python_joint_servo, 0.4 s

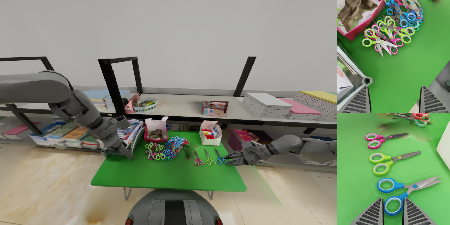R joints 42 -72 -154 -64 60 40 49, 418 -376 21, 19 63 -75, 96 -26 2, 32. L joints -112 84 164 -135 -85 68 -8, 369 255 200, 18 -21 -96, -76 -64 0, 82. Base. Camera 41 25 658, 84 1 -54, 0 -100 0
right.servo_j([0.736, -1.255, -2.694, -1.112, 1.046, 0.693, 0.853])
right.gripper.move(0.032)
left.servo_j([-1.949, 1.470, 2.866, -2.363, -1.475, 1.186, -0.132])
left.gripper.move(0.082)
base.move(0.000, 0.000, 0.000)

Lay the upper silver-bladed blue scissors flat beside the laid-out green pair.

right.servo_j([0.740, -1.257, -2.693, -1.114, 1.046, 0.694, 0.853])
right.gripper.move(0.048)
left.gripper.move(0.084)
